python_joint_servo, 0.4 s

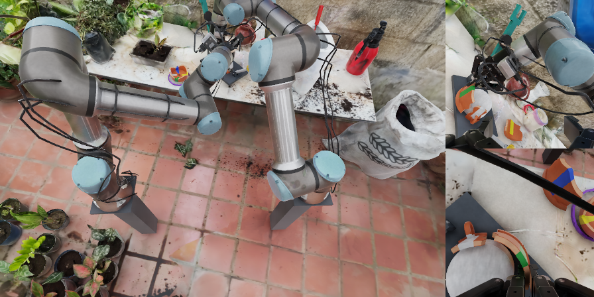R joints 106 -46 57 -97 -77 20, 678 -18 93, -13 19 -97, 9 98 18, 9. L joints 15 -79 111 -168 -39 92, 482 -86 295, 87 -24 -44, 16 -70 70, 87. Camera -355 -7 947, 49 -4 -87, -4 -100 2
right.servo_j([1.851, -0.803, 0.995, -1.689, -1.353, 0.345])
right.gripper.move(0.009)
left.servo_j([0.258, -1.381, 1.940, -2.927, -0.679, 1.607])
left.gripper.move(0.087)

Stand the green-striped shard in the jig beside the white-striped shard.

right.servo_j([1.847, -0.790, 0.989, -1.672, -1.349, 0.322])
right.gripper.move(0.000)
left.servo_j([0.258, -1.382, 1.940, -2.927, -0.679, 1.607])
left.gripper.move(0.088)
